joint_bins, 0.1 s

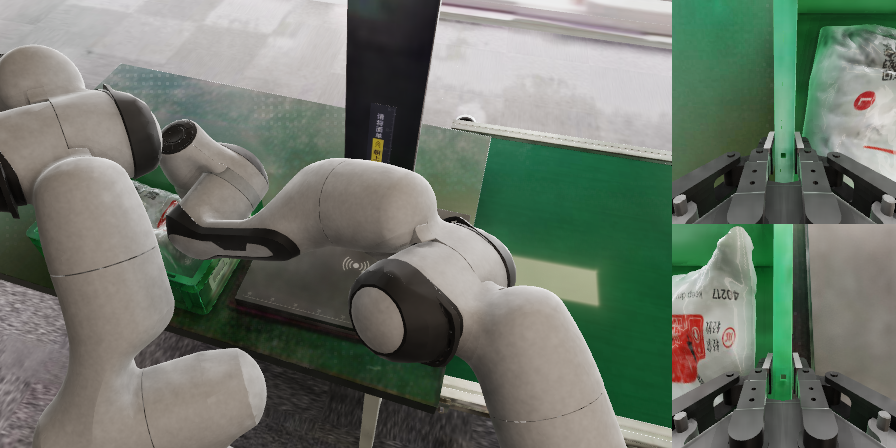R joints 43 55 28 -67 -40 121 32, 427 415 113, 23 1 -97, 1 -100 -1, 16. L joints 39 38 17 -92 -13 127 14, 420 800 107, -1 -1 -100, 1 -100 1, 15. Camera -134 -19 939, 61 22 -76, 34 -94 0

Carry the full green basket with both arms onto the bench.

129 129 128 129 128 128 128 0 128 129 128 128 128 129 128 1
